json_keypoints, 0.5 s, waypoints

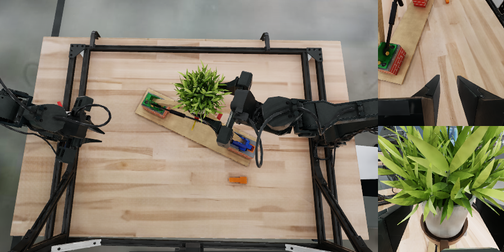R 32 -28 319, 34 92 -21, 94 -35 1, 79. L -40 283 192, -13 -65 -75, -98 21 -1, 21. Camera -170 12 913, 23 1 -97, 2 -100 0
{"right": {"points": [-9.2, -138.2, 344.4, -14.7, -11.0, 318.8, 78.4, -45.6, 319.6]}, "left": {"points": [-23.9, 361.4, 281.7, -59.7, 287.5, 191.9, -19.9, 278.8, 192.4]}}

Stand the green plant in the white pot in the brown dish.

{"right": {"points": [-27.5, -193.4, 342.3, -35.7, -66.9, 313.9, 58.6, -99.7, 316.1]}, "left": {"points": [-23.9, 361.3, 281.6, -59.9, 287.6, 191.7, -19.7, 278.8, 192.3]}}
